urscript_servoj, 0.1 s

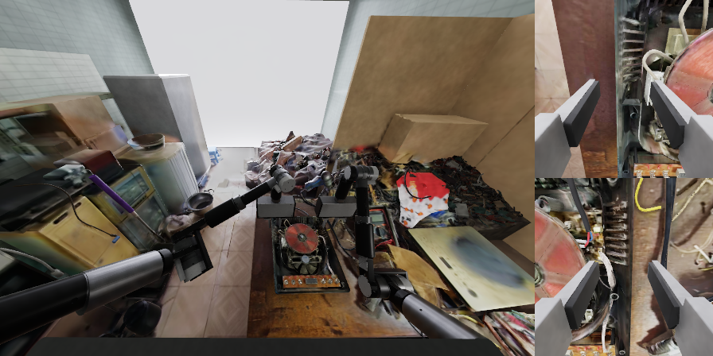R joints 138 -94 -88 -87 -7 134 -5, 566 -287 111, 1 0 -100, 2 -100 0, 37. L joints -137 -115 147 -68 -29 111 -69, 560 -36 114, 0 -1 -100, 3 -100 1, 37. Torso joints 550. Base. Camera 137 1 691, 81 0 -59, 0 -100 1
servoj([2.4063, -1.6425, -1.5297, -1.5160, -0.1156, 2.3420, -0.0786]) # right
rq_move(141) # right
servoj([-2.3874, -2.0005, 2.5604, -1.1913, -0.5129, 1.9336, -1.2065]) # left
rq_move(139) # left
set_torso([0.550])
set_base([0.000, 0.000, 0.0000])

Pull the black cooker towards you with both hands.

servoj([2.3720, -1.6357, -1.5252, -1.4977, -0.1084, 2.2849, -0.0801]) # right
rq_move(148) # right
servoj([-2.3758, -1.9687, 2.5966, -1.1724, -0.5388, 1.8723, -1.2004]) # left
rq_move(149) # left
